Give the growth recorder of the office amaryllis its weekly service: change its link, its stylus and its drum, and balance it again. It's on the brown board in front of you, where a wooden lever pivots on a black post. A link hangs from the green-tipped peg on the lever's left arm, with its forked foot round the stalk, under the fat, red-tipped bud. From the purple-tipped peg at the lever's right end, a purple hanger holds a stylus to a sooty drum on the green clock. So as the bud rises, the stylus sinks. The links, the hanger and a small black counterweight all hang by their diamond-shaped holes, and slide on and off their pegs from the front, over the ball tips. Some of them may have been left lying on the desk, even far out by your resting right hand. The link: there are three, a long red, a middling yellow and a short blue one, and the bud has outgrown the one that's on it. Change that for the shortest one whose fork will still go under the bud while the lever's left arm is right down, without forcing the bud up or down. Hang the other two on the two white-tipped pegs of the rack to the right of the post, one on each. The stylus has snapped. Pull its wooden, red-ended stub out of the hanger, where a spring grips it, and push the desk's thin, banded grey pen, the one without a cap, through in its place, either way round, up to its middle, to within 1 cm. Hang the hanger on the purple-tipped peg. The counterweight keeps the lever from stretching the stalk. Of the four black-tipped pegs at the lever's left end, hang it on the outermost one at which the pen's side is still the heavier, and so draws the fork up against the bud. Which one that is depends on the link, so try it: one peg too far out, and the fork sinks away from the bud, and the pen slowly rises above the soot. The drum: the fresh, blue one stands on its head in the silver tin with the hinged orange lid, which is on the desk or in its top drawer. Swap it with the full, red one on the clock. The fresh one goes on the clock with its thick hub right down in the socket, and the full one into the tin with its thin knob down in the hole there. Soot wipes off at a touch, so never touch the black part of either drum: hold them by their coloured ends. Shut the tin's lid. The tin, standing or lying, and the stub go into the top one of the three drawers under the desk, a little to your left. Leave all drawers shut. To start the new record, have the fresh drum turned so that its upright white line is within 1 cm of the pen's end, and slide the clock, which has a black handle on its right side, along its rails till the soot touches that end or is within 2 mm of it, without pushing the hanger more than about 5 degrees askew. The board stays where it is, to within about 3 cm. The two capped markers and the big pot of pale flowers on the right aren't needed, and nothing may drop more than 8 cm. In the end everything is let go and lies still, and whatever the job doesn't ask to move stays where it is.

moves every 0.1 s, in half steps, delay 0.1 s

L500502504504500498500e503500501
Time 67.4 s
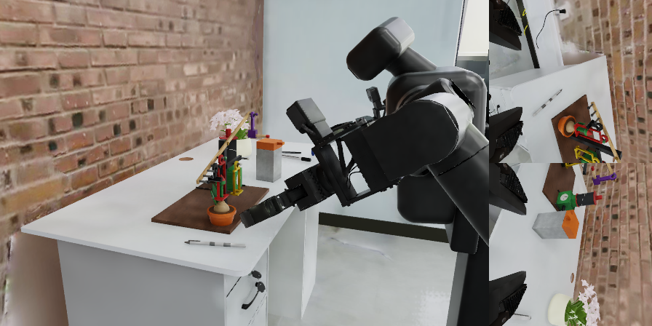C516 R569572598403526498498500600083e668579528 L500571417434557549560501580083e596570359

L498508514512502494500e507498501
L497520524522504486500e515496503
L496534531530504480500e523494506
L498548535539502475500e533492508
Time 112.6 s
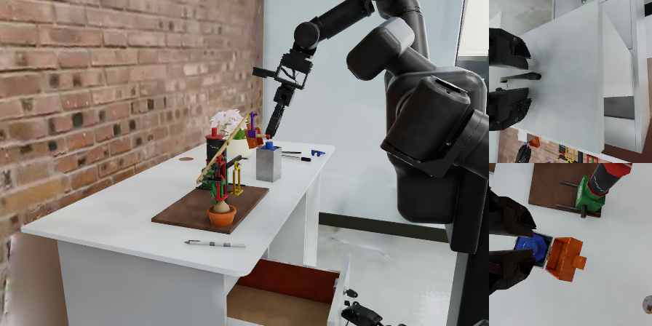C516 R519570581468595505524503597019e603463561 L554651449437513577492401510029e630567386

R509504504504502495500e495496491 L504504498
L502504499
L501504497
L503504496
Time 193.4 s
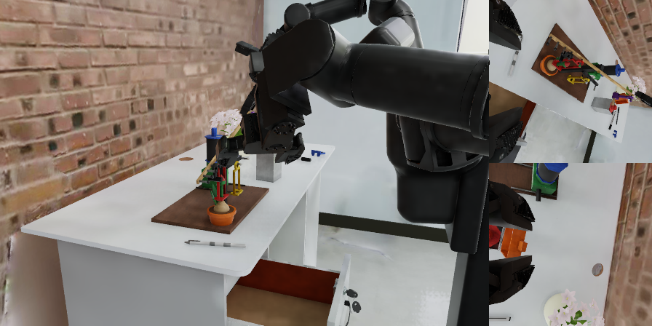C516 R495553590457587525528486595039e596469568 L501555443487561578599500517083e575515342

R453564527488492486500e412556521
R462570531487496484500e416564521
R475578526485498483500e422570518
R484578526484502486500e433570514
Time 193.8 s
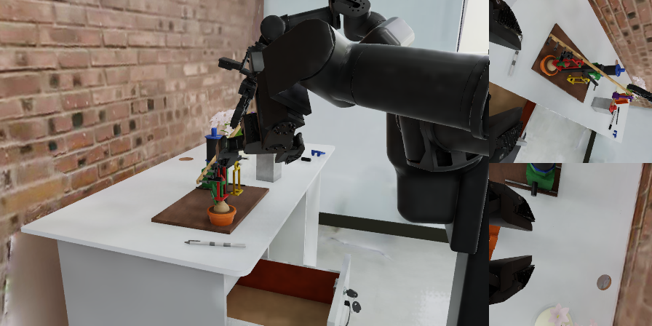C516 R488567596467593515522492597039e580481571 L501555443487561578599500517083e575515342

R497574524486504487500e446566512
R504566521487506489500e457558509
R506552512488506490500e467546506
R505530509495504494500e481530503
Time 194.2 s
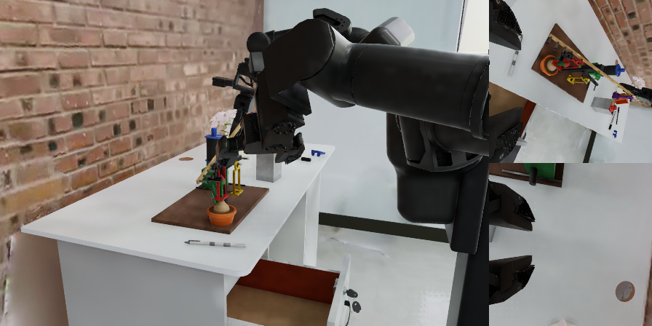C516 R489580600476597507525499597039e570491573 L501555443487561578599500517083e575515342

R498510501e494512501
hold
hold
hold
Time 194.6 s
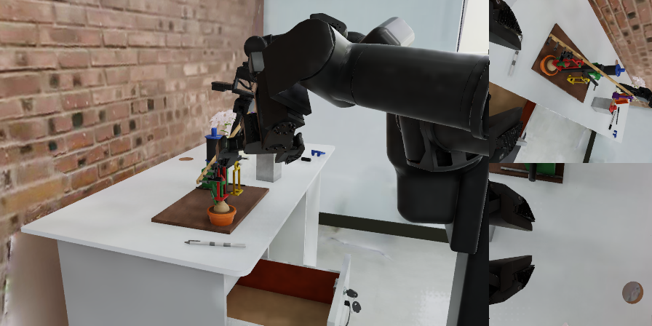C516 R489582600477597506526500597039e569494574 L501555443487561578599500517083e575515342

hold
R505492497
R512482494
R515474490
R515474490
R513476491
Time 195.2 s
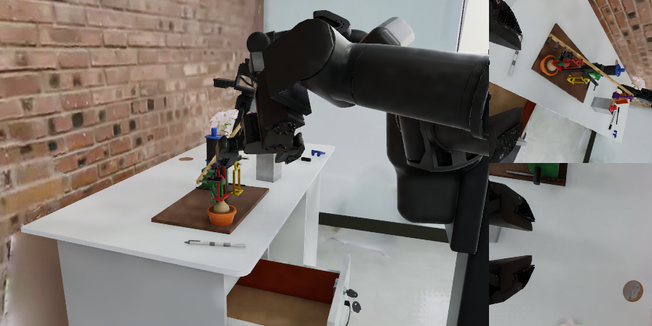C516 R491577599477597507526500597039e572491575 L501555443487561578599500517083e575515342

R515478490
R517480489
R520480490
R520478490
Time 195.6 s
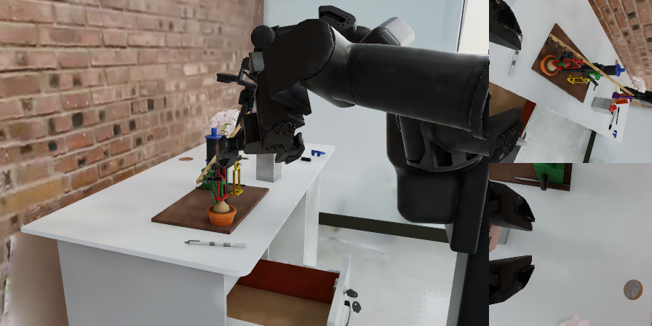C516 R494573597477597507526500597039e576488575 L501555443487561578599500517083e575515342

R519478488
R520480487
R521480489
R520482490
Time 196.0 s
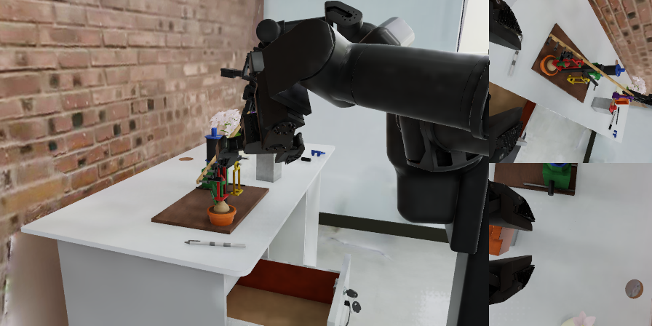C516 R498569595477597506526500597039e580485576 L501555443487561578599500517083e575515342

R520486487
R524490485
R525490487
R525490487
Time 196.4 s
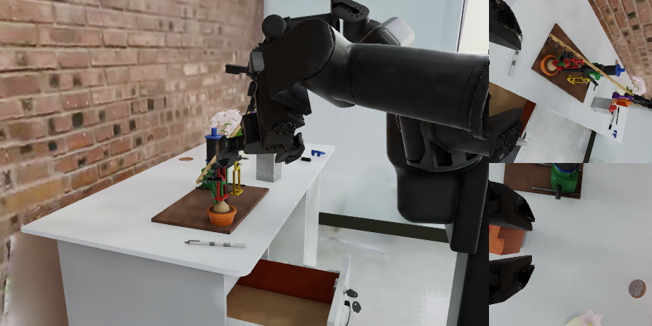C516 R502566593477597506526500597039e585482577 L501555443487561578599500517083e575515342

R524490485
R526490484
R526490484
R520492487e524484494
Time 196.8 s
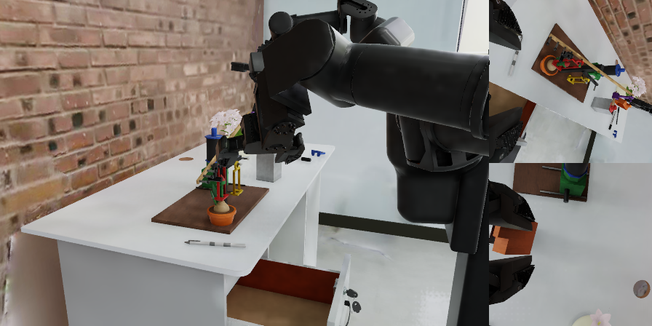C516 R507564590477597507526500597039e591480577 L501555443487561578599500517083e575515342

R520500487e523486497
R524506485
R528510484
R526510484
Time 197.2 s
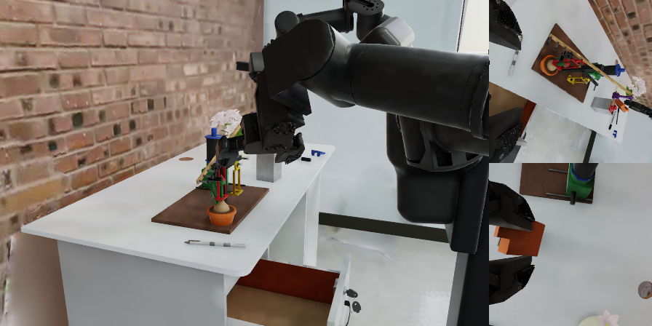C516 R512565587477597507526500597039e596478578 L501555443487561578599500517083e575515342

R524510485
R522510486
R520508487
R517506489
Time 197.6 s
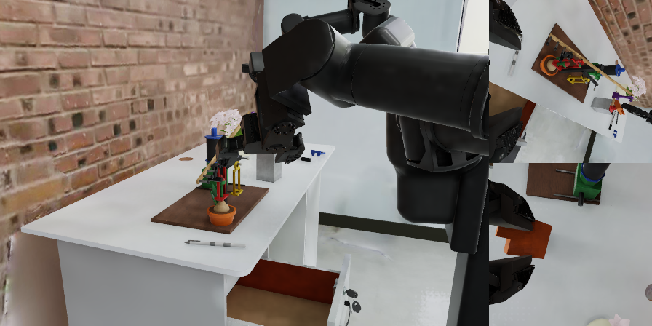C516 R516566585477597507526500597039e600478579 L501555443487561578599500517083e575515342

R515506490
R512506492
R510508493
R508510494
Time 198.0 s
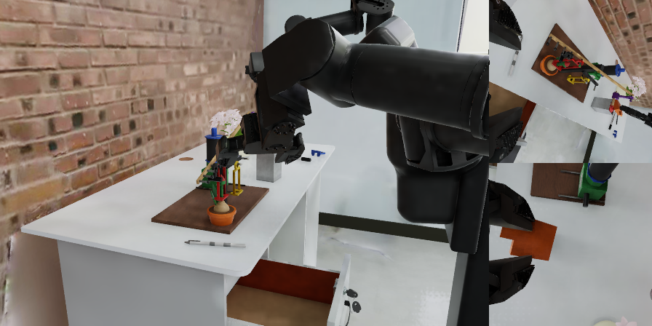C516 R518567584477597507526499597039e603478580 L501555443487561578599500517083e575515342

R508510494
R508510494
R506508495
R506508495
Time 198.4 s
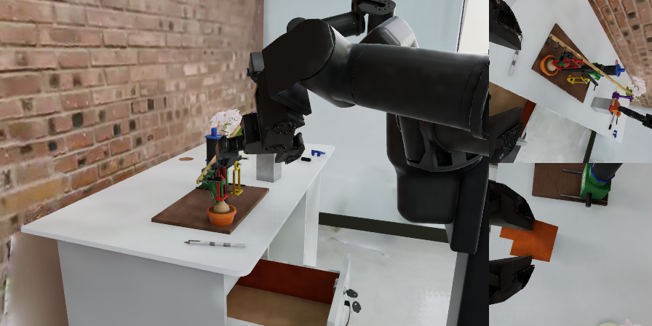C516 R519569583477597507526500597039e604479580 L501555443487561578599500517083e575515342

R506508495
R506508495
R507508496
R507508496
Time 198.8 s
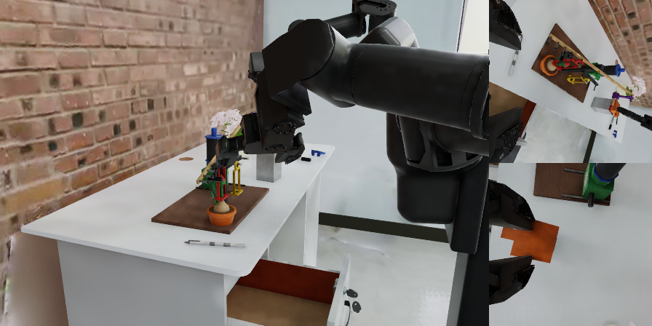C516 R520571582477597506526500597039e605479581 L501555443487561578599500517083e575515342

R507508496
R505508497
R505508497
R505508497
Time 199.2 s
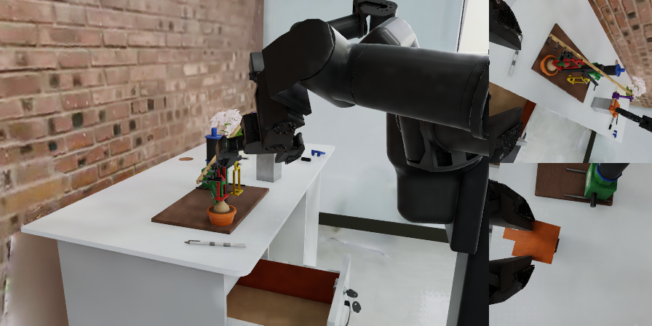C516 R521572582477597506526500597039e606479581 L501555443487561578599500517083e575515342

R505504497e504494495
R504504498500500500540e502492495
R504504498500500500540
R502502499500500500533
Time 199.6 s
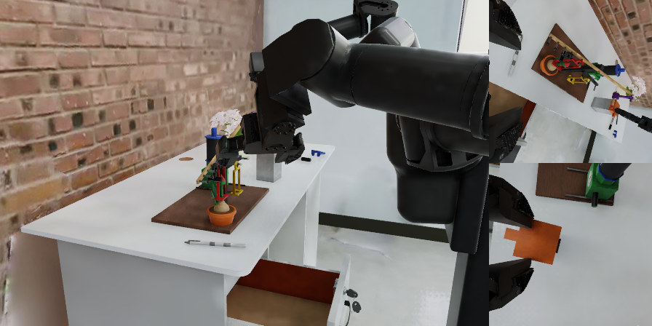C516 R522573581477597506526500597065e606479581 L501555443487561578599500517083e575515342

R500500500500500500516
R500500500500500500506
hold
hold
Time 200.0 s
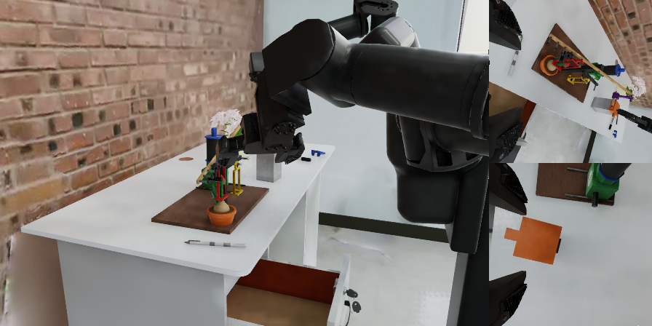C516 R522573581477597506526500597082e607479581 L501555443487561578599500517083e575515342

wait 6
R496502500502502504500e505506506
R489510501503508510500e521522519
R486516498506516517500e537540533
R489516492506524520500e547554539
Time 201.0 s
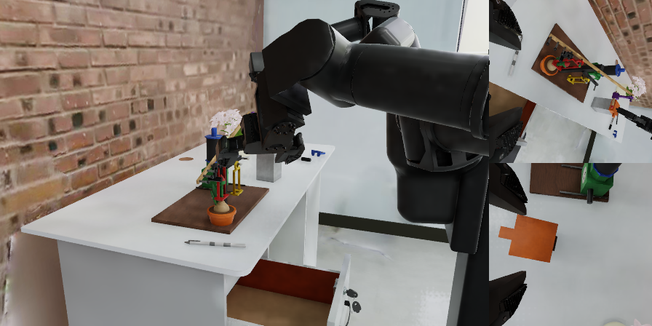C516 R520574583471595513533498594082e611484584 L501555443487561578599500517083e575515342

R500512482502528517500e546558537
R508506480502526512500e538552530
R509502482501516506500e523536518
R504500487e508514507
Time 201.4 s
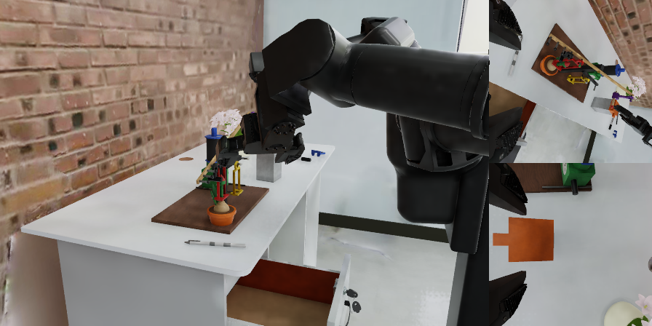C516 R521576581465591521550499587082e618492590 L501555443487561578599500517083e575515342

R500500496
hold
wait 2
R499508498
R496516500500498500500
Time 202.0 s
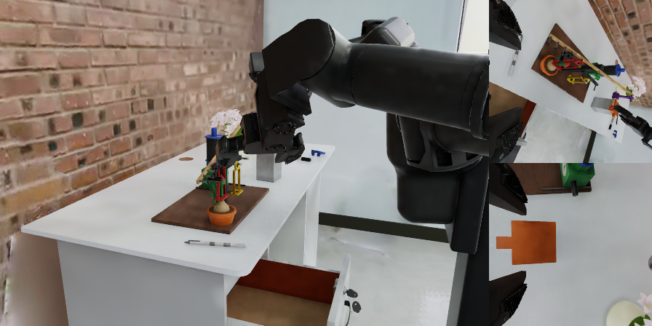C516 R520576581465591521550500587082e618494591 L501555443487561578599500517083e575515342

R496518500
R496516500500498500500
R496510500
R496510502
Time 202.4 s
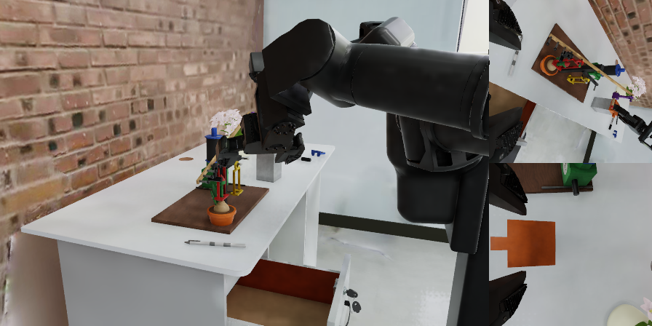C516 R520580581465591520549500587082e617495591 L501555443487561578599500517083e575515342

R495510503
R496510505
R496508505
R496508505
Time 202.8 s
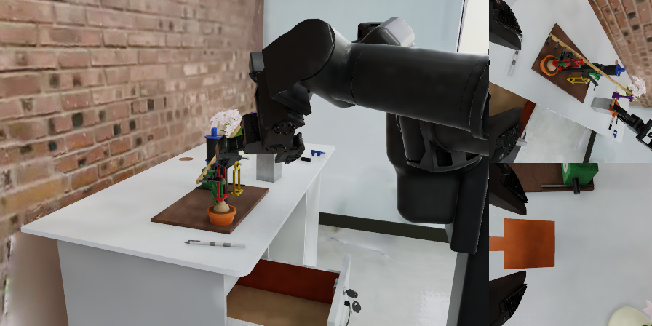C516 R519582581465591520548500588082e616495591 L501555443487561578599500517083e575515342

R496508502
R496504502
R496504502
R495506503
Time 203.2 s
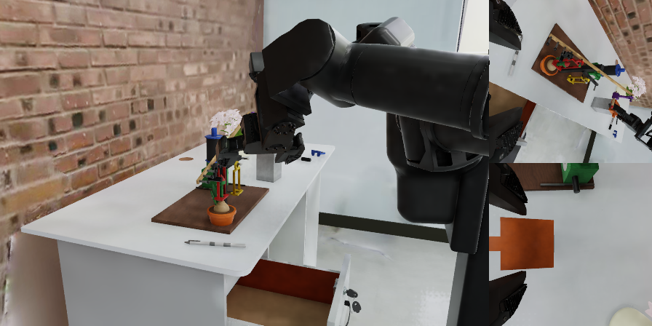C516 R518583581464591520548500588082e615495591 L501555443487561578599500517083e575515342

R496508505
R496508505
R496508505
R496508502
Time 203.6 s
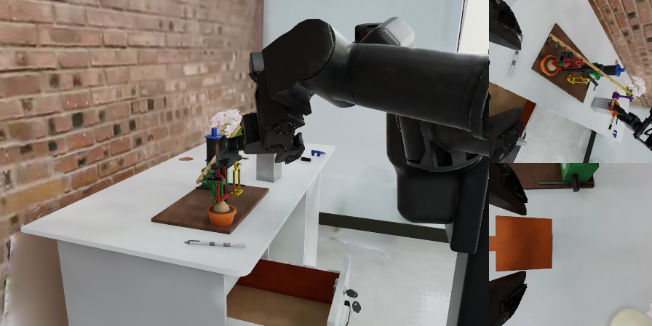C516 R518585582465591520548500588082e614495592 L501555443487561578599500517083e575515342

R496506502
R496504502
R496502502500498500460
R499500503500500500460
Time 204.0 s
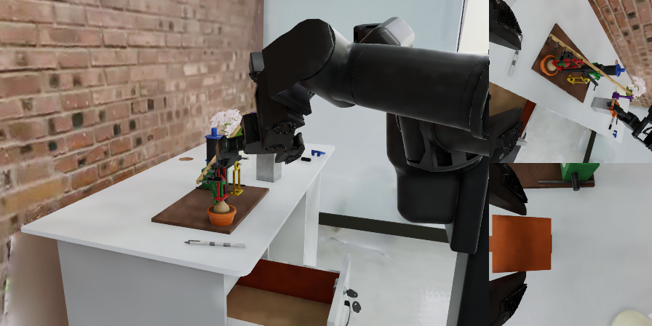C516 R517586582464591520548500588079e614495592 L501555443487561578599500517083e575515342

R499500503500500500460e502508504
R500500500500500500460
R500500500500500500460
R500500500500500500460
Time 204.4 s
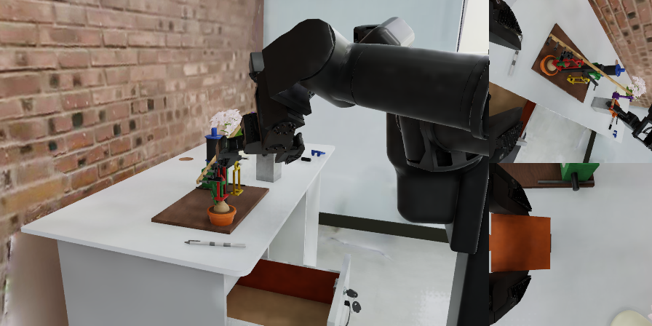C516 R517586582464591520548500588066e614496592 L501555443487561578599500517083e575515342

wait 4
R498486501e504496498
R498462501e508488494
R496452502e510486493
R491466505e506490495
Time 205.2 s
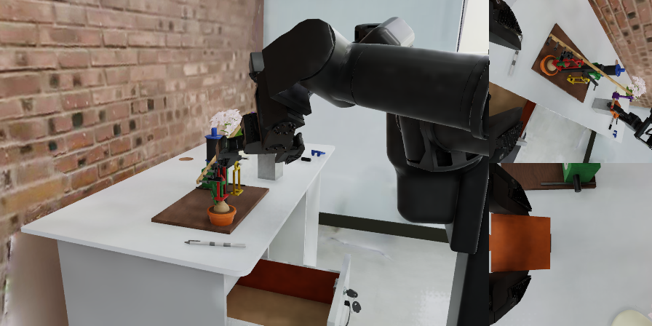C516 R518581582465592519548500588066e614495592 L501555443487561578599500517083e575515342

R495486503
R496494502
R496494502
R496494502
R496494502
R496494502
R496496502
